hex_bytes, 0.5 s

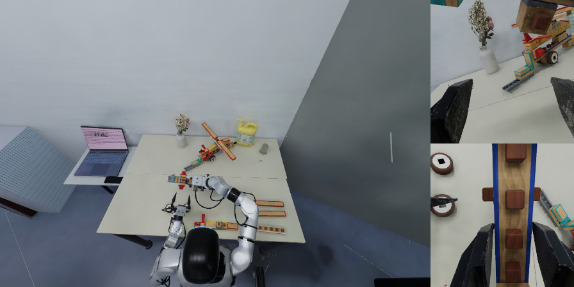R -105 850 428, -65 68 33, 10 -36 93, 31. L -196 912 376, 9 -13 99, 94 33 -4, 71. Camera 1066, 0 76 65, 100 1 0

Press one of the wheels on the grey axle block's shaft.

8008008008057F37FEFFF5166916CE6EE492621215
